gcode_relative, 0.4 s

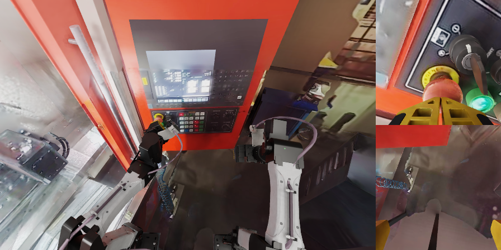R 276 -261 1363, 48 3 -88, 4 -100 -1, 94. L 408 132 1402, 100 7 -3, 1 -47 -88, 0. Camera -69 -20 1936, 66 2 -75, 2 -100 -1

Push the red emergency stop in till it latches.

T2 G91 G1 X-22.8 Y-1.3 Z-4.2 A0.1 B0.3 C0.1 S0.0
